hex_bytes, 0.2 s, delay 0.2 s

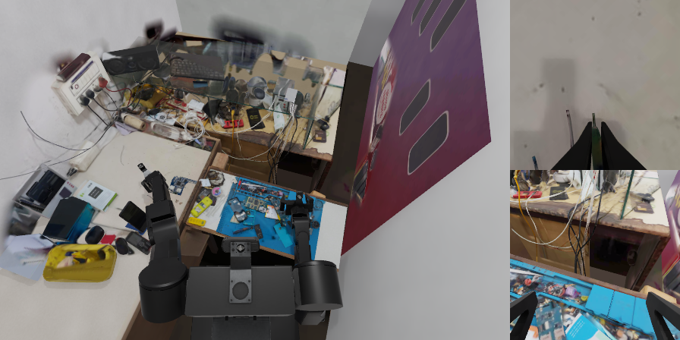R 208 1174 524, -2 40 92, 100 -1 2, 99. L -493 1299 640, -32 90 30, 71 2 70, 8. Camera 1314, 2 87 49, 100 -2 0

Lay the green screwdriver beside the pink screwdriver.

8008008008008008000197FE7F8803808800805FFF
